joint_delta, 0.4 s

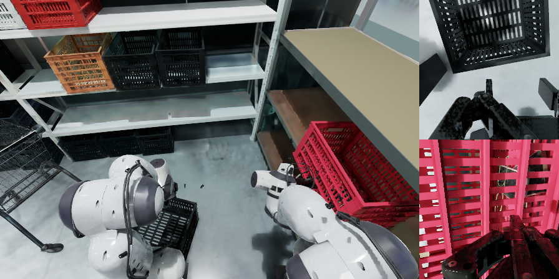R joints -39 -29 61 -160 -50 120 41, 360 -397 764, 13 -91 -38, -6 38 -92, 0. L joints 0 -3 3 -163 -4 157 118, 355 318 585, -3 -3 -100, 91 -41 -1, 61. Camera -129 78 1607, 68 3 -73, 3 -100 -1

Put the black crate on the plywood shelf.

R446553518500427508561500 L531593527500483582572501
